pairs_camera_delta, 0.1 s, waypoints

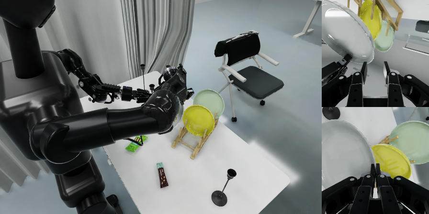R 100 -22 934, 22 32 92, 91 -40 -7, 4. L -36 -49 1013, 98 12 17, -10 -44 89, 34. Camera 901, 0 -73 -68

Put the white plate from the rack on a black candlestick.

R: position x=+1 y=+1 z=+0 grip=-4 | L: position x=+0 y=+0 z=+0 rotation rx=+0.0 ry=-0.2 rz=+0.0 grip=+1
